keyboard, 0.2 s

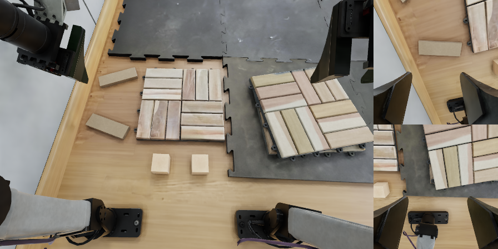R 277 250 205, 0 89 46, 100 0 -1, 87. L -277 324 275, 12 92 37, 95 0 -31, 70. Camera 560, -1 92 40, 100 1 0

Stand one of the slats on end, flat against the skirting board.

L> a1 f16 w17 k1 e6
